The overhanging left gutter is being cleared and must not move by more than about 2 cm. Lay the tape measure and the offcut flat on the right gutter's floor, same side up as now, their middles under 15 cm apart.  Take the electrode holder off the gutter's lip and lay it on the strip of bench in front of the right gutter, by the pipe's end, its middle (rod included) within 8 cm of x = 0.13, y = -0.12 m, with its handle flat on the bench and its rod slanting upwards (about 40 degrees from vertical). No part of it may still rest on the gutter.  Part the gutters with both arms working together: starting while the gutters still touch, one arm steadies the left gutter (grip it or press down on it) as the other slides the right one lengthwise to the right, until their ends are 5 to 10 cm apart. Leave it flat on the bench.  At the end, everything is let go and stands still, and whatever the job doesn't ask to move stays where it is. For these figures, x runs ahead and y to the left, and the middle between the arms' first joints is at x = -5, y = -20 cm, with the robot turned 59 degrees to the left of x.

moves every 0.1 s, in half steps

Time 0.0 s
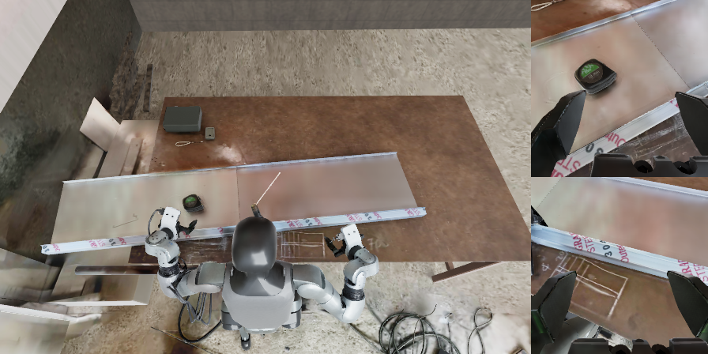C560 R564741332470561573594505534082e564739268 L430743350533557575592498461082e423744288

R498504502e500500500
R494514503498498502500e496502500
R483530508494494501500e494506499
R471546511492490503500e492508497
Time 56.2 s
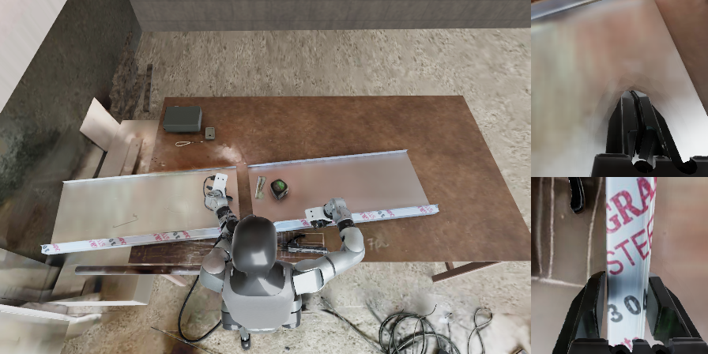C560 R554781354475597498494500600029e570721312 L458786400515574565597502476000e470738331

R526500503498508496490e502488504 L500518486494498499500
R524500499498506496490 L502520486492500499500
R524500499500508496490 L500518486492500499500
R520500498498508496490 L502520486492500497500
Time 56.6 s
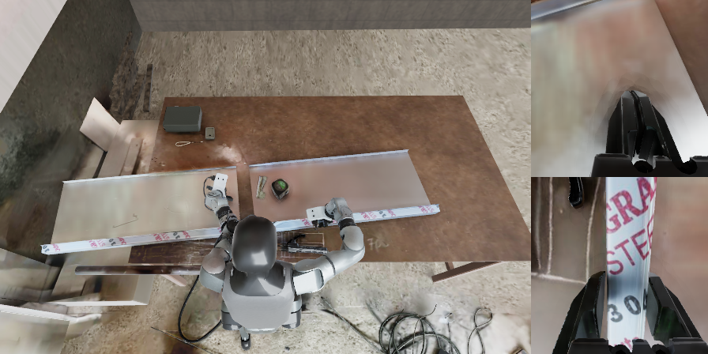C560 R555781355475597498494500600029e570720312 L458786400514574565597502476000e470738331

R520500500498508496490 L504520484492500497500
R518500500498508496490 L504518486492500499500
R518500500498506496490 L500518486492498499500
R516500500498506496490 L500518486492498499500
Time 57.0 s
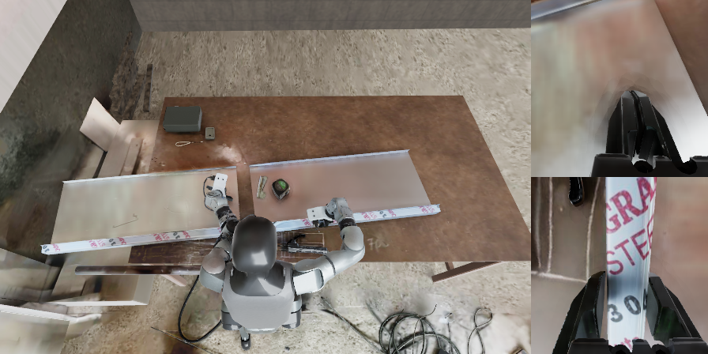C560 R556781355475597498494500600029e570720312 L458786400515574565597502476000e470738331

R516500500498506496490 L502518486492500499500
R512500501500506496490 L502518486494500499500
R510500501 L502520486494500499500
R508498501 L500518486494500499500
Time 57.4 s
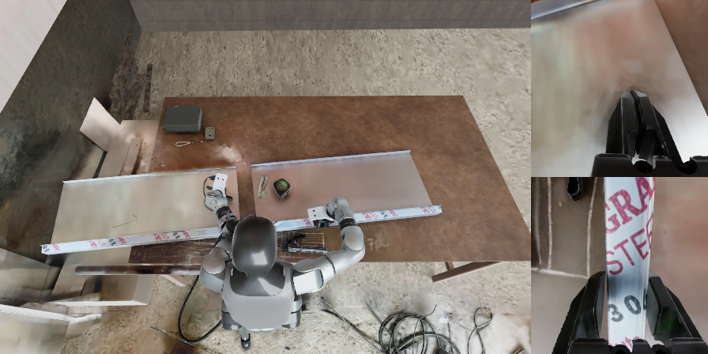C560 R557781355477597498496501600029e570720312 L458786400515574565597502476000e470738331

R504498500 L500518486494498499500
L500518486492498499500
L500518486492498499500
L502520484492500499500
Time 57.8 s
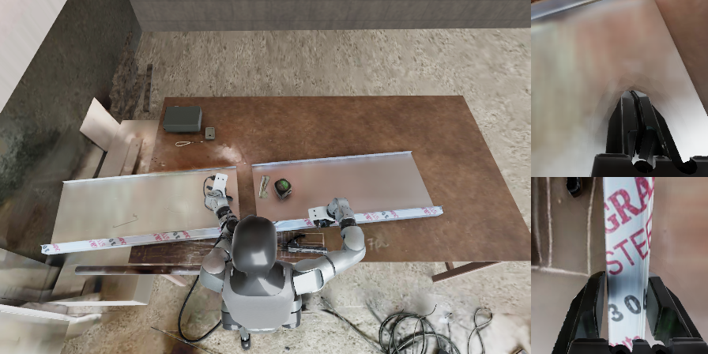C560 R558781354478597498497501600029e570720312 L458786400515574565597502476000e470738331

L502518486492500499500
R498500502500498500531 L500518486492500499500
R498500502500498500531 L502518486492500499500
R496500498500496502526 L504520484492500499500
R485502492498492504507 L502518486494500499500
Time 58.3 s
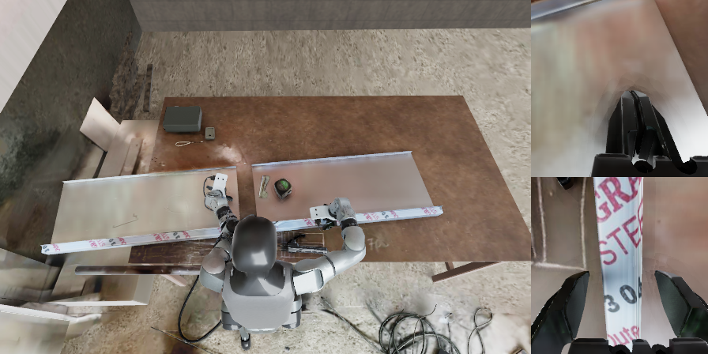C560 R560781356479598501500499600059e570720312 L458786400515574565597502476000e470738331

R487502494498494504500 L502518486494500499500
R491504495 L500518486494498499500
R496504498 L500518486492498499500
R498500498 L499508492492500499500
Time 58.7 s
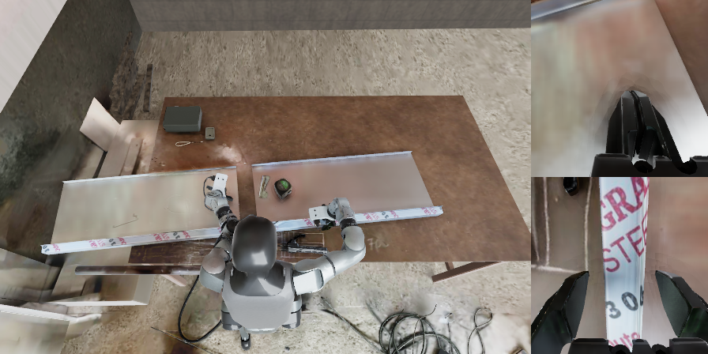C560 R558781355478597500498500600059e570720312 L458786400515574565597502476000e470738331

R500496498 L498498496492500499500
R500494498 L502494498494500499500
R502484498500500500511 L500484500496500500540
R500472500500500500510 L500472500498500500540
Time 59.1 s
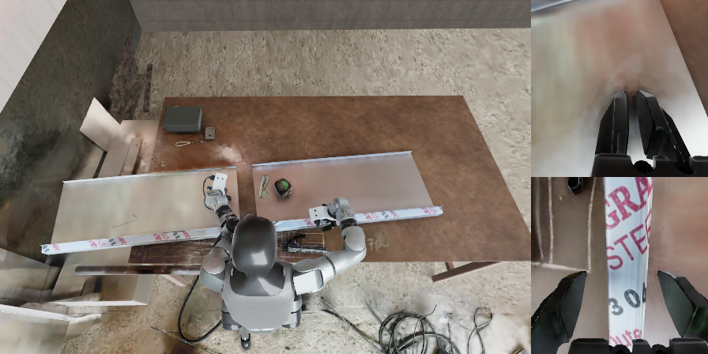C560 R559780354478598499497501600066e570719312 L458786399515577562597500477020e470737331

R500464502500502500506 L504462502500502500540
R496462504 L497452508504502504540
R496462504 L492442515507502505527
R496462502 L498434520510504503512
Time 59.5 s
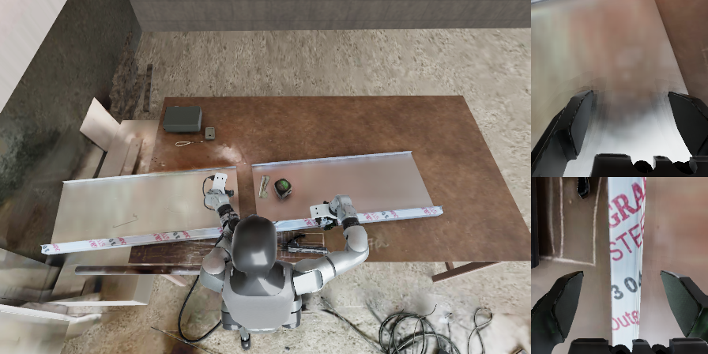C560 R559774354479598499497501600069e571716311 L458784397515579559598497478069e472736331

R498462504 L498434520510504503500
R498462504 L498436520509504505500
R496474504 L498448520509504505500
R496484502 L498460518509502505500
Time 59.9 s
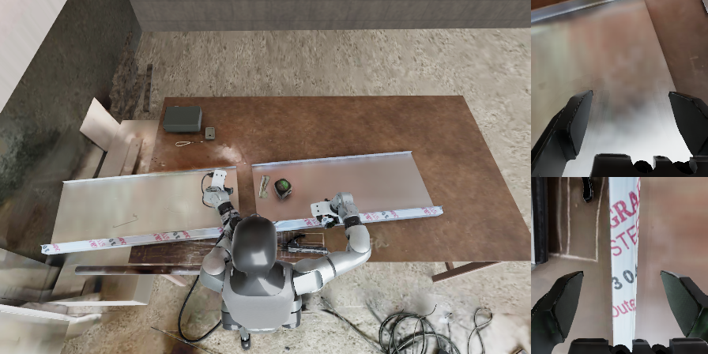C560 R559769354479598499497501600069e572714310 L458778397516579559597497478070e473735332

R496494502 L498468518509502505500
R498494504 L498466518509504505500
R500496504 L500468520510504503500
R500496504 L500468520512504503500
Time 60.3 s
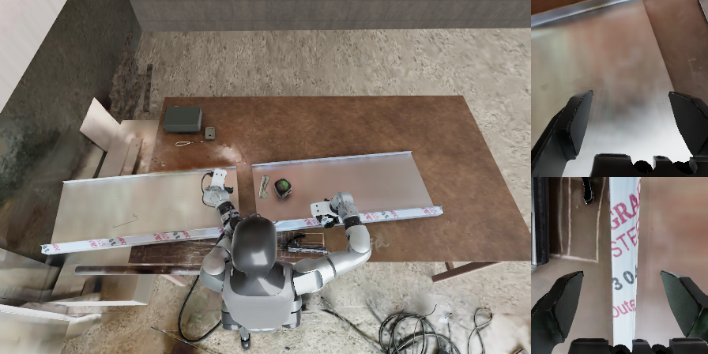C560 R559769354478598499497501600069e572713310 L458776398515579560597498477070e473734332

R500496504 L498476516510502503500
R500496502 L499484510506502503500
L502492504
L502496502
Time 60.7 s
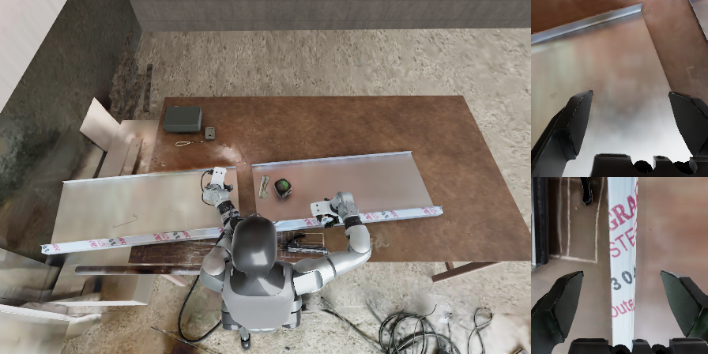C560 R559768355478598499498500600069e572713310 L458774400515577562597500477070e473734333

hold
hold
hold
hold
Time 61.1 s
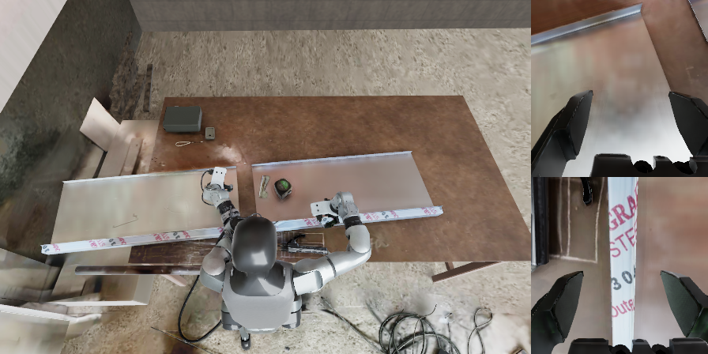C560 R559768355478598499498500600069e572713310 L458774400515577562597500476070e473734333

hold
hold
hold
hold
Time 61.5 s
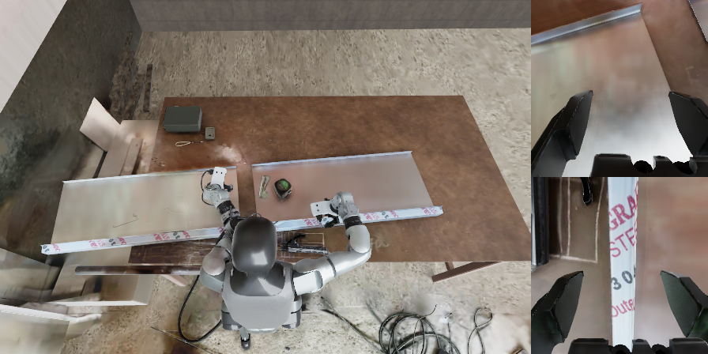C560 R559768355478598499498500600069e572713310 L458774400515577562597500476070e473734333

hold
hold
hold
hold
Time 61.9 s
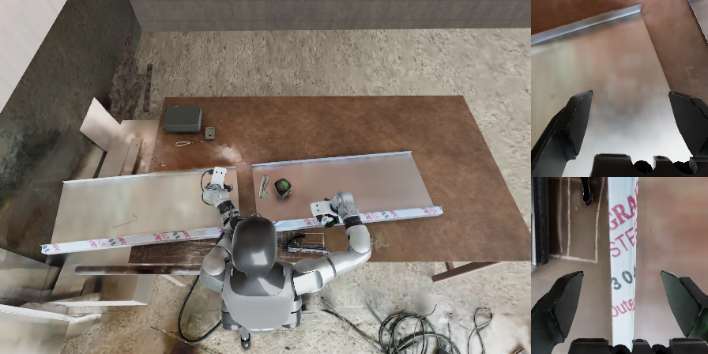C560 R559768355478598499498500600069e572713310 L458774400515577562597500476070e473734333

done
